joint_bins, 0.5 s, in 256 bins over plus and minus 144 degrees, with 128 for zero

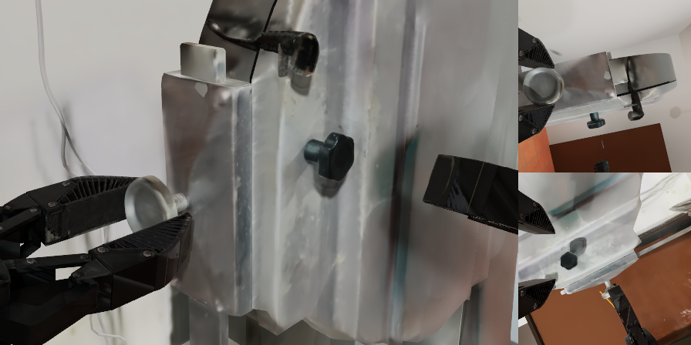R joints -10 -110 -60 -152 17 20 79, 348 -168 556, 100 -1 0, 1 89 45, 56. L joints -90 22 -37 -80 57 40 -54, 506 -79 521, -1 -100 0, -98 1 -22, 44. Camera 188 157 695, 65 -68 -35, -72 -69 0

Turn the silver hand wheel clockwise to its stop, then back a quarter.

128 128 128 128 128 128 128 132 130 124 126 138 101 77 122 75
